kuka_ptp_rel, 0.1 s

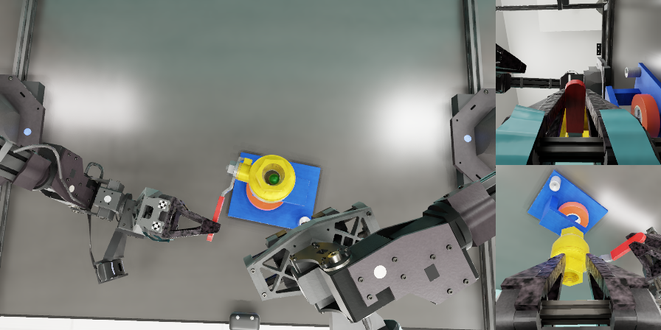R joints 30 18 -20 -13 94 -88, -181 -68 232, 21 8 -97, -45 89 -2, 21. L joints -29 21 52 -16 -73 96, -171 52 129, -24 -97 -1, 2 0 -100, 18. Camera -194 5 811, 18 -1 -98, 3 -100 1

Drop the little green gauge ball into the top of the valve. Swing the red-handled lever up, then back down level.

R: PTP_REL {A1 1.87, A2 1.13, A3 -1.16, A4 -1.32, A5 1.19, A6 4.26}
R: GRIP(20.6)
L: PTP_REL {A1 0.18, A2 -1.74, A3 0.14, A4 0.15, A5 1.57, A6 -3.96}
L: GRIP(4.9)
